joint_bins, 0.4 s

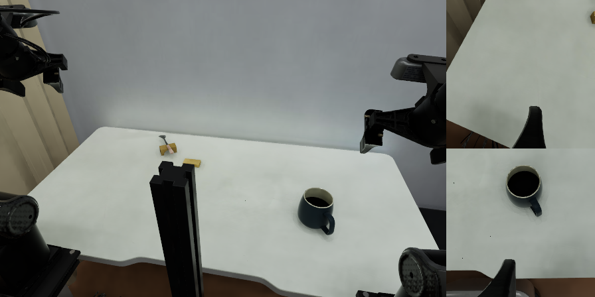R joints 5 42 -39 0 61 6, 175 -285 367, 50 4 -87, -2 -100 -6, 100. L joints -2 46 -48 18 61 -31, 211 356 409, 57 22 -79, 39 -92 3, 60. Camera -228 -75 622, 81 14 -57, 17 -98 0

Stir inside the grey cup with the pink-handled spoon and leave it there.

132 161 117 127 120 132 255 119 168 110 148 120 95 152
